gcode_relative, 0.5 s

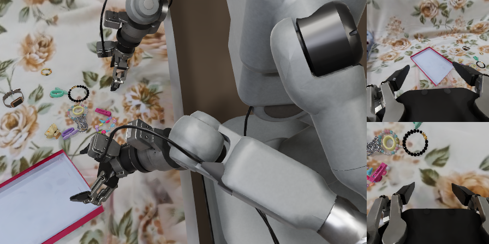R 365 -268 6, 35 0 -94, 0 -100 0, 88. L 420 196 256, 80 -15 -59, -16 -99 3, 100. Camera 251 707 1146, -6 -57 -82, -99 10 0

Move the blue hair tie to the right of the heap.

T1 G91 G1 X-2.1 Y-0.5 Z4.4 A-0.2 B-0.1 C0.1 S63.2
